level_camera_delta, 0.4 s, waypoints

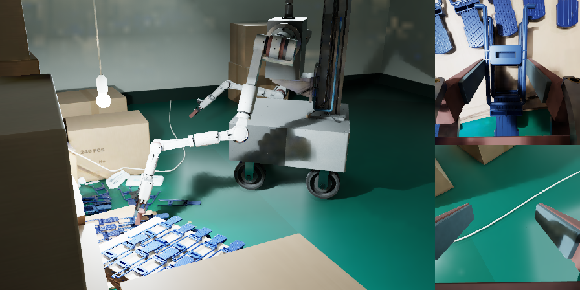R -169 764 2670, -70 69 18, 28 4 96, 78. L -338 884 1517, -29 95 -9, -28 1 96, 55. Base. Head 58 49. Camera 975, 0 34 94, 100 0 0

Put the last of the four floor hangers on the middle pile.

R500500500500500500500 L500511500500500500489 B500500500 E500500
